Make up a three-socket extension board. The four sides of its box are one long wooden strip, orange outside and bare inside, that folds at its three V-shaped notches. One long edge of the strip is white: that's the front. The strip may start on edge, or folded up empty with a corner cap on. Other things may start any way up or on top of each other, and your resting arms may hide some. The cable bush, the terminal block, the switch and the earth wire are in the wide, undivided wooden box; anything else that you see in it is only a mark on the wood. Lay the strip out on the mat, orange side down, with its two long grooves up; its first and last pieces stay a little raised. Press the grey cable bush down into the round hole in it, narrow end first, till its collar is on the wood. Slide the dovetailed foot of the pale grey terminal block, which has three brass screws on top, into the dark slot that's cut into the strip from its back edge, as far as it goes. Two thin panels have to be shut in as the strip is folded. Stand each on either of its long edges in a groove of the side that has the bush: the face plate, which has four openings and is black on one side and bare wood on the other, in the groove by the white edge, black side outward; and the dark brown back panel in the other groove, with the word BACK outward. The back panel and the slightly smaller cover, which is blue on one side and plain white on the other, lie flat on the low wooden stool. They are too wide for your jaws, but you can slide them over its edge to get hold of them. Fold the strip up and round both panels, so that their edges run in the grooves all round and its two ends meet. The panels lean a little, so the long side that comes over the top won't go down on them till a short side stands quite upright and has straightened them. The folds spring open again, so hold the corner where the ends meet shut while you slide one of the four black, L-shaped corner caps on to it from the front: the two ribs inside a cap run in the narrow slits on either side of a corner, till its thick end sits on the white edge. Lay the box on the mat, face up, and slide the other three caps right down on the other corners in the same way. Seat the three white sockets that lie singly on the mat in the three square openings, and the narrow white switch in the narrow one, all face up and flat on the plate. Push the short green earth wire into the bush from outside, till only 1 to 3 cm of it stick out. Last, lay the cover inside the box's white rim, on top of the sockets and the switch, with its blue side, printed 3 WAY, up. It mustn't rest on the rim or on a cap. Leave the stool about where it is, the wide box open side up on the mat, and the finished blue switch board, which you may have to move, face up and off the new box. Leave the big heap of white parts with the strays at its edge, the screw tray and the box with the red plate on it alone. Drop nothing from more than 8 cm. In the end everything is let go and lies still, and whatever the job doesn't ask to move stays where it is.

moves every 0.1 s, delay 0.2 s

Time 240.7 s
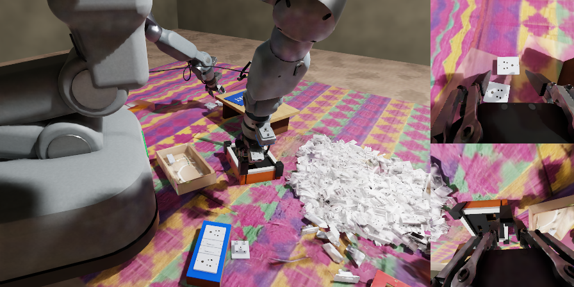C531 R525643454491592537403501476028e534509363 L506655630529581551586501449073e420542554

R501504502
R501505501
R501507500
R500508499
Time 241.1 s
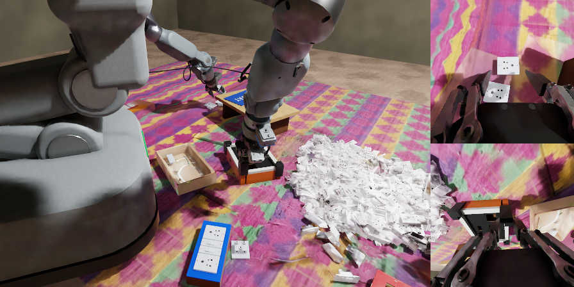C531 R525645455491592537403500476028e534510364 L506655630529581551586501449073e420542554

R500510499
R500510500
R501509500
R501505500
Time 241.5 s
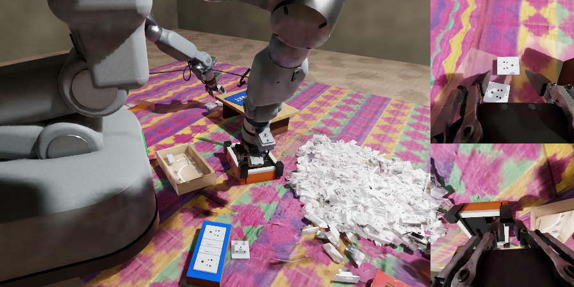C531 R524648455491592537403500476028e533512365 L506655630529581551586501449073e420542554

R501505500
R501506500
R500508500
R501507500
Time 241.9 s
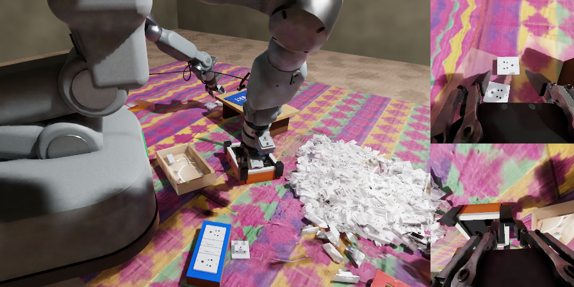C531 R525650455491592537403500476028e533514366 L506655630529581551586501449073e420542554

R501504500
hold
hold
hold
